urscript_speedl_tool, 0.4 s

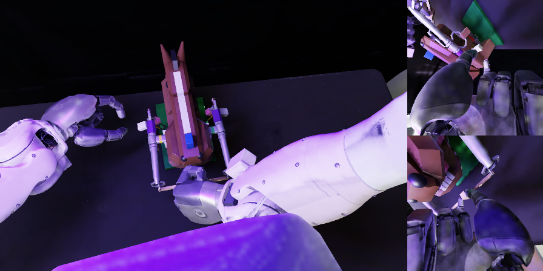R -20 692 212, -16 70 70, 98 3 19, 13, tips -45 -81 192, -43 -105 197, -27 -77 97, -7 -80 92, 12 -87 82. L -179 653 335, 62 77 15, -23 0 97, 26, tips -47 74 189, -45 113 194, -27 81 96, -7 82 90, 12 88 79. Camera 798, 0 91 42, 100 0 0

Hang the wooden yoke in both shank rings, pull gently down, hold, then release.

speedl(in_tool([0.016, 0.002, -0.019, 0.01, -0.04, 0.01]), a=5) # right
rq_move(255) # right
set_thumb([0.000, 0.000, 0.000]) # right
set_index([0.000, 0.000, 0.000]) # right
set_middle([0.000, 0.000, 0.000]) # right
set_ring([0.000, 0.000, 0.000]) # right
set_little([0.000, 0.000, 0.000]) # right
speedl(in_tool([0.000, 0.000, 0.000, 0.00, 0.00, 0.00]), a=5) # left
rq_move(179) # left
set_thumb([0.000, 0.000, 0.000]) # left
set_index([0.000, 0.000, 0.000]) # left
set_middle([0.000, 0.000, 0.000]) # left
set_ring([0.000, 0.000, 0.000]) # left
set_little([0.000, 0.000, 0.000]) # left
